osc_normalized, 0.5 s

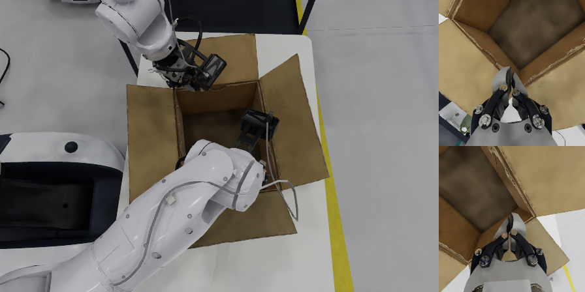R 569 -41 197, 31 26 -91, 86 -49 15, 0. L 432 171 208, 37 -12 -92, -60 -79 -13, 0. Camera 482 -195 813, 1 33 -94, 100 -4 0

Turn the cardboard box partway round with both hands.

[0.040, 0.039, -0.058, -0.035, 0.026, 0.016, 1.00, 0.025, -0.071, -0.083, -0.024, 0.017, 0.117, 1.00]
